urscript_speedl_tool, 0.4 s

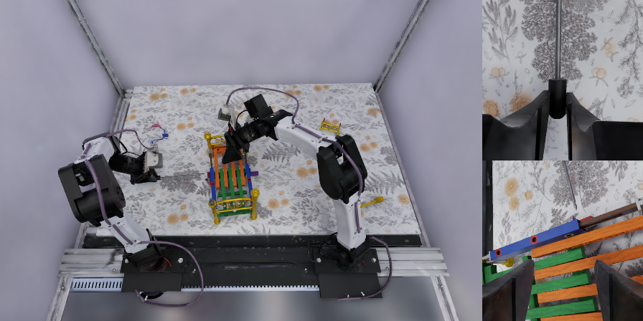R -67 813 501, -86 48 -15, 10 45 89, 53. L -323 888 458, 66 74 13, 12 6 -99, 15. Camera 949, -2 86 51, 100 2 0

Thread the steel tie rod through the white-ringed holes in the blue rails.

speedl(in_tool([0.001, 0.001, -0.002, 0.00, 0.00, -0.01]), a=5) # right
rq_move(96) # right
speedl(in_tool([0.001, 0.000, -0.001, 0.01, 0.01, -0.01]), a=5) # left
rq_move(255) # left
